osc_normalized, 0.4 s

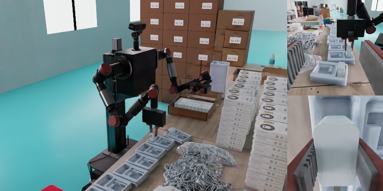R 398 -322 66, 0 0 -100, 100 2 0, 28. L 479 71 238, 0 -100 0, -100 0 1, 48. Base. Camera 1166 -1595 859, -52 78 -34, 83 55 0

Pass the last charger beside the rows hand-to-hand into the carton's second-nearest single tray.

[-0.004, 0.003, -0.100, 0.001, 0.007, 0.001, 1.00, 0.000, 0.000, 0.000, 0.000, 0.000, 0.000, -0.39, 0.000, 0.000, 0.000]
